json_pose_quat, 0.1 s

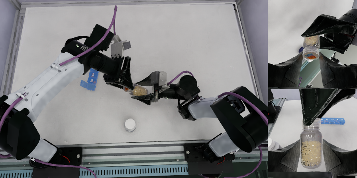R 238 -13 104, 13 99 -1, 99 -13 -1, 48. L 247 15 143, -9 -68 -73, -28 -68 67, 40. Camera 30 1 795, 30 -1 -95, -3 -100 0
{"right": {"position": [0.238, -0.013, 0.104], "rotation": [0.468, -0.533, -0.467, -0.528], "gripper": 0.048}, "left": {"position": [0.247, 0.015, 0.143], "rotation": [0.368, 0.918, -0.150, 0.011], "gripper": 0.040}}

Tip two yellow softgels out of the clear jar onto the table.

{"right": {"position": [0.238, -0.014, 0.103], "rotation": [0.468, -0.535, -0.468, -0.526], "gripper": 0.030}, "left": {"position": [0.246, 0.014, 0.139], "rotation": [0.374, 0.923, -0.089, -0.022], "gripper": 0.028}}
